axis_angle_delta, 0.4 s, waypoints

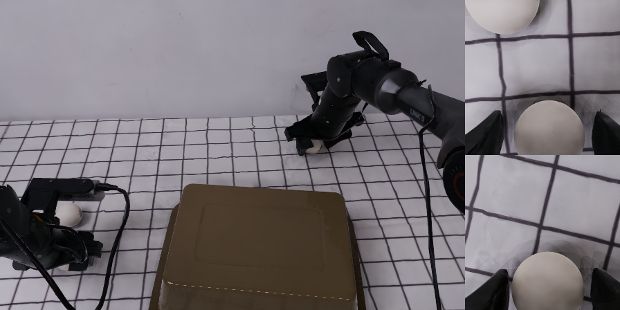R 544 -122 20, 28 9 -96, 29 -96 0, 49. L 309 283 21, 31 -2 -95, -4 -100 1, 55. Camera 18 23 549, 69 2 -73, 0 -100 -2

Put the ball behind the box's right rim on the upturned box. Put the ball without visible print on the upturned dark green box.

right position: 0.4 0.2 -0.2; rotation: 0.05 -0.83 0.56 0.9; gripper: 3.7
left position: 0.1 -0.1 0.1; rotation: 0.43 -0.84 -0.33 1.2; gripper: 4.1
